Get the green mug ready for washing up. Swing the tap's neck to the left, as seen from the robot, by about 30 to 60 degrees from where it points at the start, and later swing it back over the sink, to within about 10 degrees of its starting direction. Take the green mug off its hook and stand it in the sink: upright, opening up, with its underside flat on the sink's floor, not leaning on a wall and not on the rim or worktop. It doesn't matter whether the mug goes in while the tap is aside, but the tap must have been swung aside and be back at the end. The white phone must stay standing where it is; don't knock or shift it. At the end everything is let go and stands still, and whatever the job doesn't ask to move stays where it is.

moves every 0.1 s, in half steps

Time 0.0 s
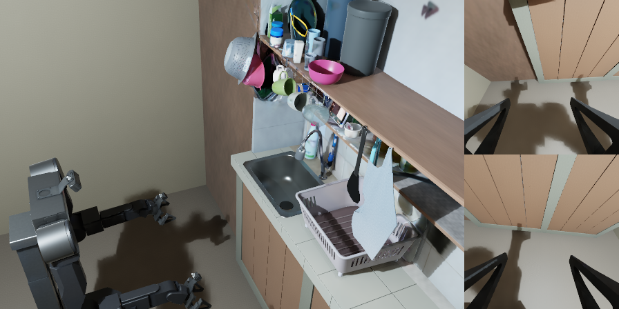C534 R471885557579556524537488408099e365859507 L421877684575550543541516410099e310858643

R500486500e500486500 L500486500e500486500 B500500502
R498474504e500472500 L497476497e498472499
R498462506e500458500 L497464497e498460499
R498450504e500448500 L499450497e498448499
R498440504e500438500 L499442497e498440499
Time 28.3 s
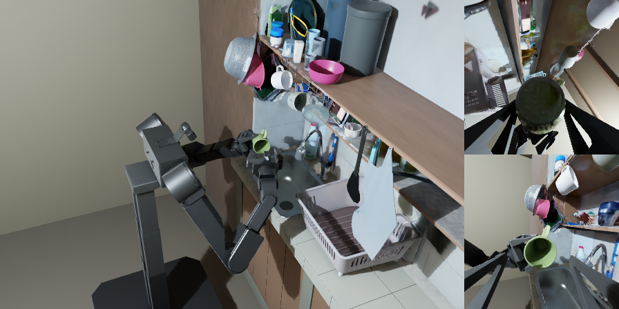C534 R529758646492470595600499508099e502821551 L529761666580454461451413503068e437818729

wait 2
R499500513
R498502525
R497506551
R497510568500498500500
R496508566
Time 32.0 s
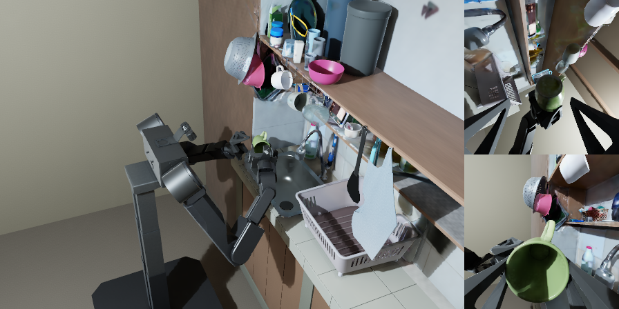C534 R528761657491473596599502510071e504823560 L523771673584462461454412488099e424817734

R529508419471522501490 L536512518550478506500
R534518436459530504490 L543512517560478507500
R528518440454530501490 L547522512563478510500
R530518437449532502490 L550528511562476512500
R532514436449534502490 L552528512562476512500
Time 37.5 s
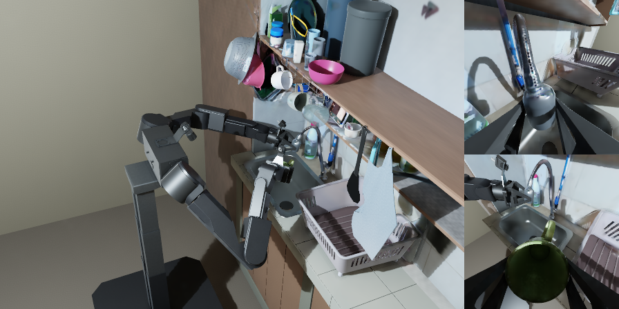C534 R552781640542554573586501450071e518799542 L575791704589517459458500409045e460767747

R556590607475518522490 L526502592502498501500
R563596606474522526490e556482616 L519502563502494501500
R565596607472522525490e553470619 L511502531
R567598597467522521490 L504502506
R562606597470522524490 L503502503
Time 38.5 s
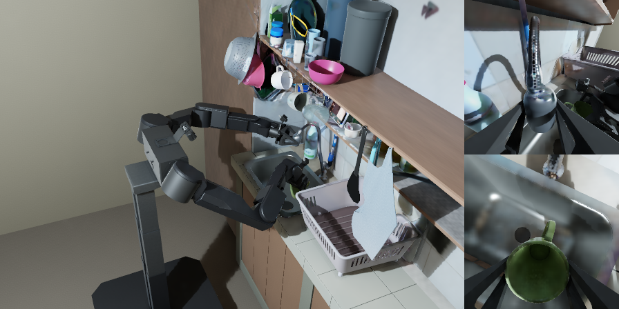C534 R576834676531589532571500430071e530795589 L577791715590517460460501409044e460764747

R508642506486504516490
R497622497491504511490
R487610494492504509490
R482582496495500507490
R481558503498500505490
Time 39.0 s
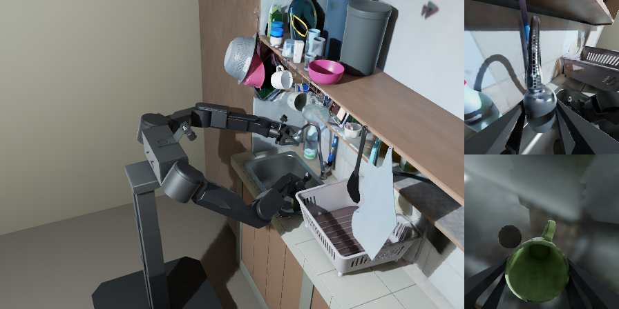C534 R579855676528592528569501428071e528798595 L577791715590517461460501408044e460764747

R482534505
R482522505
R482516507
R482516507
R482516507
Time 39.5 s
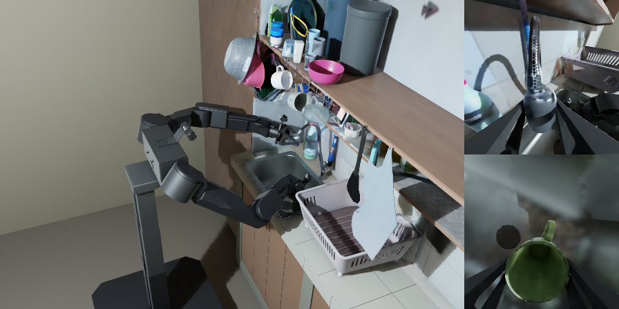C534 R579857676528592528569501428071e527799596 L577791715590517461460501408044e460764747

R484514506
R490508502
hold
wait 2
R501506498
R501510498
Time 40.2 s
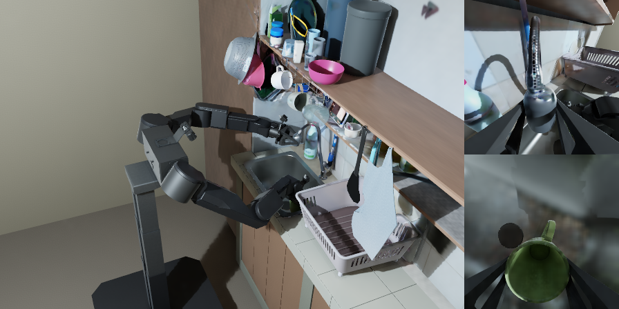C534 R577858676527592528570502428071e526800596 L577791715590517461460501408044e460764747

R500514500
R497514501
R496512505
R497512503
R498512504
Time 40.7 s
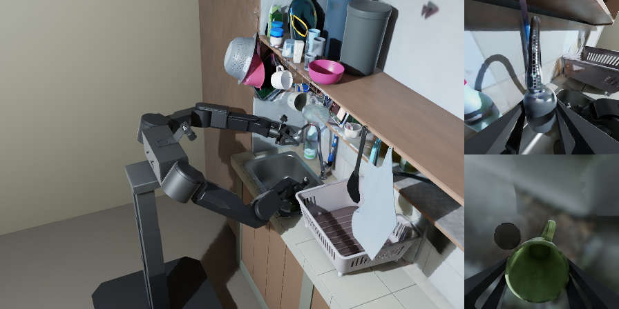C534 R577862676527592528569502428071e526801597 L577791715590517461460501408044e460764747

R497514503
R497514501
R497514503
R497512503
R500500500
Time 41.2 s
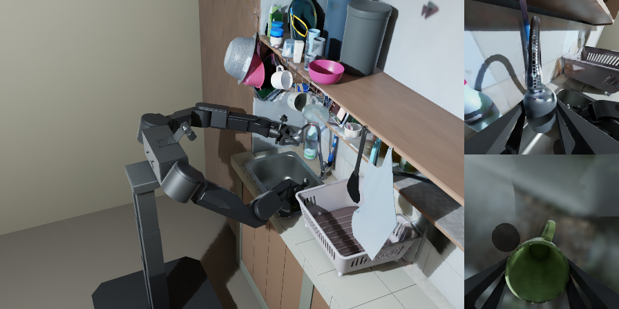C534 R578863677527592529570502428071e525801598 L577791715590517461460501408044e460764747

R500500500500500500490
hold
hold
R500500500500500500527
R500500500500500500527
R500500500500500500521
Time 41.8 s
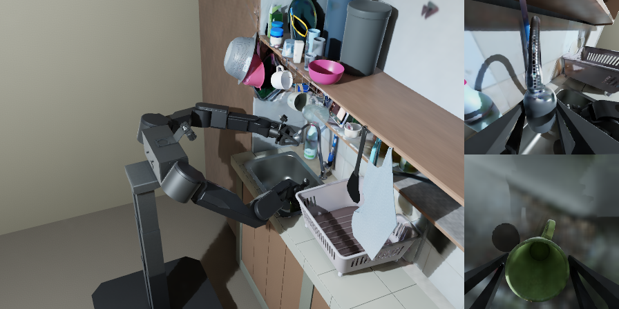C534 R578863677527592529570502428095e525801598 L577791715590517461460501408044e460764747

hold
hold
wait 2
R498484499
R496470498
R495426498503498497500
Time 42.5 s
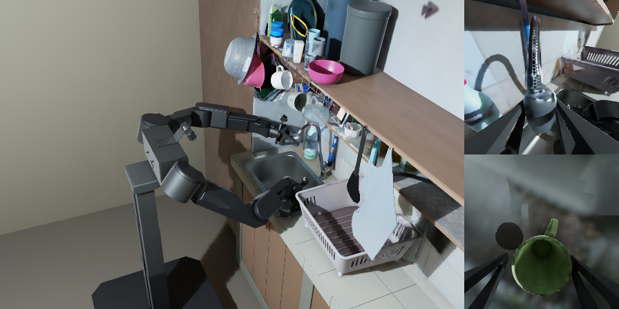C534 R575861677526593528570502428096e526801597 L577791715590517461460501408044e460764747

R496394489505498493500
R491366481514498482500
R479350482522498475500
R454350480527496473500
R436366472527494473500
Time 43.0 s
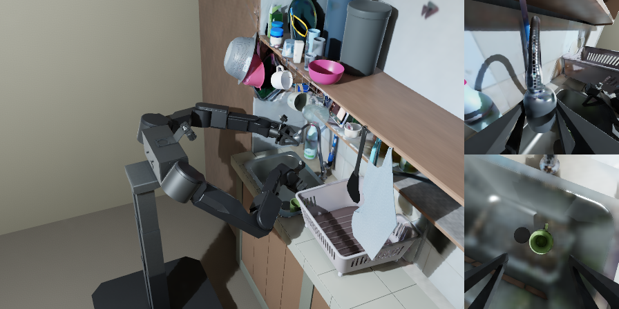C534 R571831672540584538568501427096e527801581 L577791715590517461460501408044e460764747

R416384457526494474500e476530415
R409392443527496473500e470530415
R401406433527490477500
R404410421523486477500
R426410409520482480500
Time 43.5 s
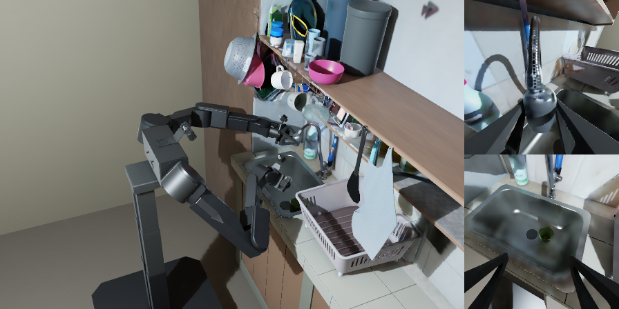C534 R550808658551565556573502432096e521806561 L577791715590517461460501408044e460764747

R438412407515476485500
R461426415509480489500
R471438426507482490500
R480460452503488493500
R488474462501494494500
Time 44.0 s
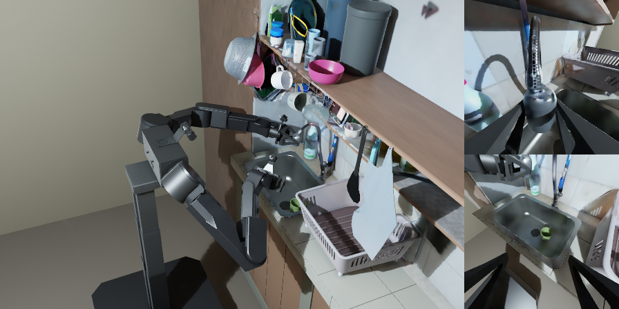C534 R543794642546557568583500444096e517799540 L577791715590517461460501408044e460764747

R490488483
R494496489
R497500492
R499498493
R499498493
R499498493
R498500495
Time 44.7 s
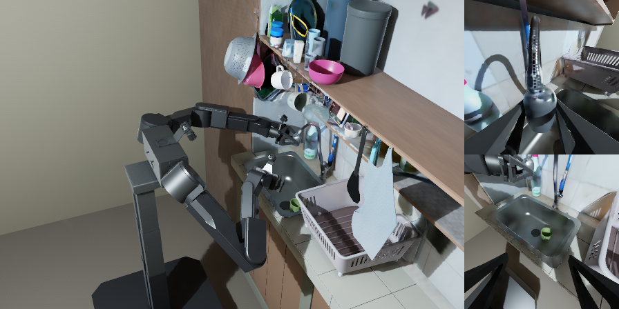C534 R542794641546557568583500445096e517798538 L577791715590517461460501408044e460764747

R497500497
hold
hold
hold
hold
L496500485500492500500
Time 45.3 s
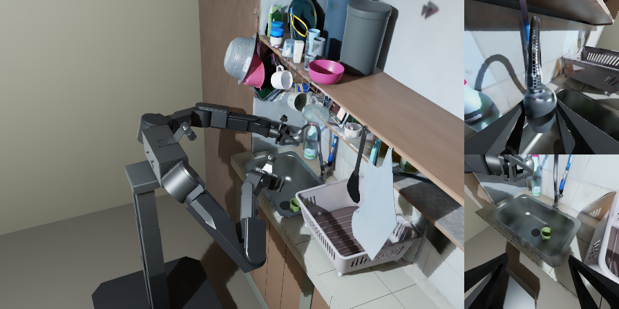C534 R542794640546557568583500445096e516798538 L577791715590517461460501408044e460764747

L492500468498484499500
L482498427496480498500
L476500400497476501500
L481498374496478498500
L493494362496480498500
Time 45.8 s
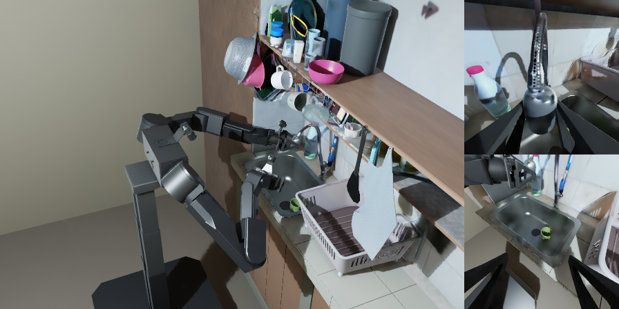C534 R542794640546557568583500445096e516798538 L576792708598518495495502400044e463770744

L506494361496482498500
L516490369497482497500
L515492402497488497500
L512492429499494497500
L504494465
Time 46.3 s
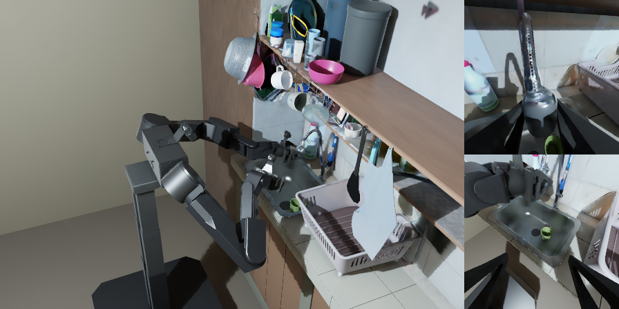C534 R542794640546557568583500445096e516798538 L579792689598517512513499401045e477776730

L502494475
L499494482
L499494482
L499494482501506498535
L499496482501506498535
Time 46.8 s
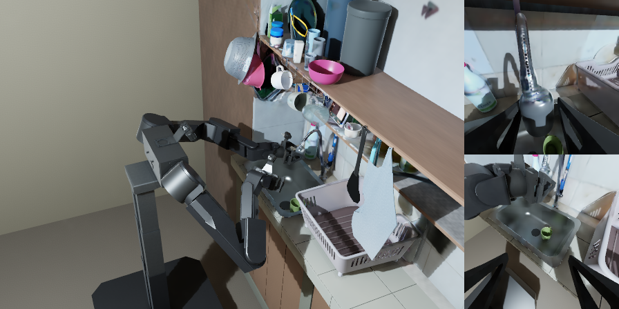C534 R542794640546557568583500445096e516798538 L579791687598517511511500401065e477776729

L500496491500502500524
L501496498500500500506
hold
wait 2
L487494501
L472492499
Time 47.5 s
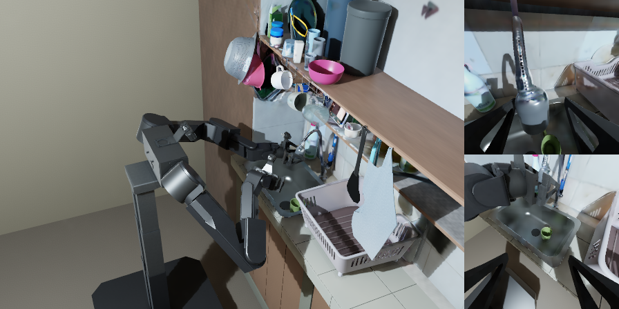C534 R542794640546557568583500445096e516798537 L578790685598516510510500401079e477776730

L440488493
L414488502
L409490498
L417492490
L443496490
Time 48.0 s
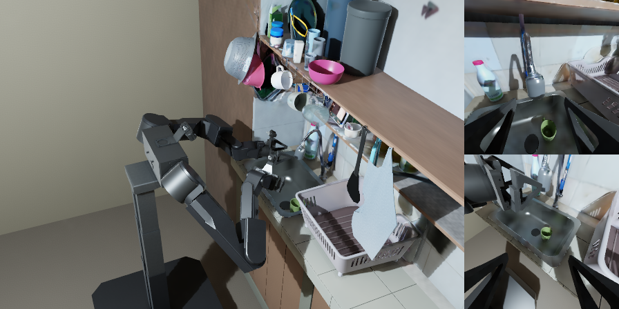C534 R542794640546557568583500445096e516798537 L561787683598516510510500401079e472775735

L461500498
L482504507
L491506511
L497506512
L497506512
L497506512
L497506512
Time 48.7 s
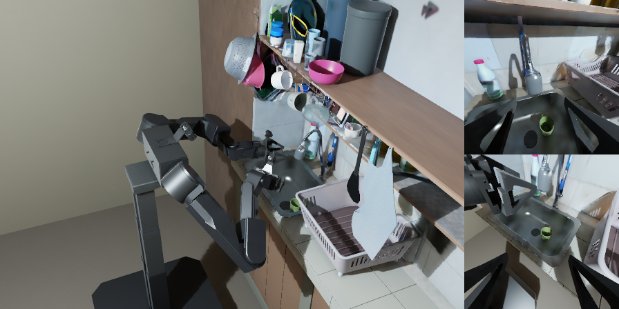C534 R542794640546557568583500445096e516798537 L558786682598516509509499400079e471775736

L498504510
L498504506
hold
hold
hold
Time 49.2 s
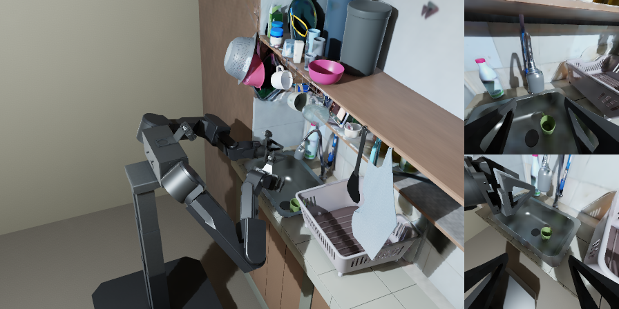C534 R542794640546557568583500445096e516798537 L558787683598516510510500400079e471775736

hold
hold
hold
hold
hold
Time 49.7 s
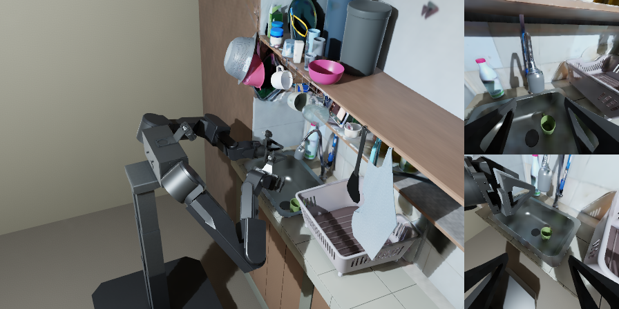C534 R542794640546557568583500445096e516798537 L558787683598516510510500400079e471775737

hold
hold
hold
hold
hold
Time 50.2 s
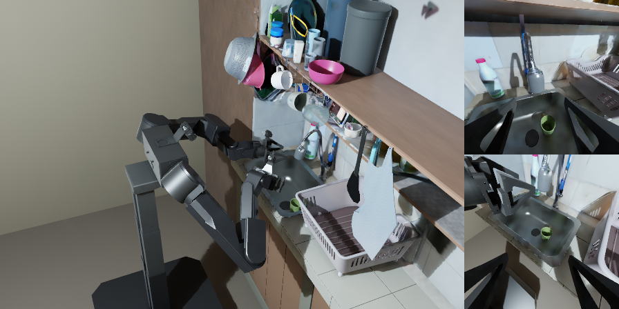C534 R542794640546557568583500445096e516798537 L558787683598516510510500400079e471775737

done
